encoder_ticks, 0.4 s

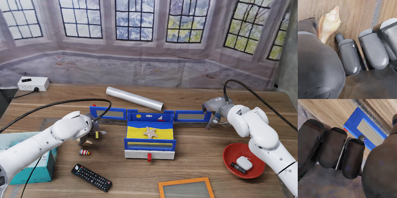R joints -32 -49 -29 -105 -51 -7 43, 644 -235 151, 17 -9 -98, -98 2 -17, 55, tips -55 -128 238, -51 -197 238, -17 -140 136, 2 -141 135, 18 -144 125. L joints 4 48 72 -81 62 -7 -38, 639 296 22, 8 65 -76, 95 -28 -15, 39, tips -62 140 229, -61 188 228, -28 144 137, -6 148 132, 11 152 128. Camera -40 31 918, 72 -2 -69, 0 -100 3
1684,1490,1720,856,1468,1966,2537,55,-55,-128,238,-51,-197,238,-17,-140,136,2,-141,135,18,-144,125,2091,2590,2871,1130,2749,1973,1617,39,-62,140,229,-61,188,228,-28,144,137,-6,148,132,11,152,128

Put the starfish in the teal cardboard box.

1684,1490,1720,856,1468,1966,2537,57,-55,-129,238,-51,-196,238,-17,-140,136,2,-141,135,18,-144,125,2049,2612,2848,1065,2703,1908,1585,42,-62,141,228,-60,188,228,-28,144,137,-6,148,132,11,152,128
